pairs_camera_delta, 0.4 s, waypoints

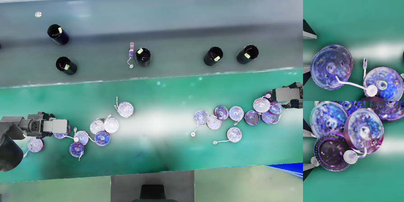R 541 -13 855, 0 10 100, -5 -99 10, 45. L -406 96 844, 0 9 100, -2 100 -9, 45. Camera 866, 0 -10 -99

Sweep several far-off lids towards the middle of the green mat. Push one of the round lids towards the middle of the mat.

R: position x=-85 y=+5 z=-1 rotation rx=+0.0 ry=+0.0 rz=-0.2 grip=-1 | L: position x=+83 y=+9 z=-1 rotation rx=-0.3 ry=+0.6 rz=+3.4 grip=-1
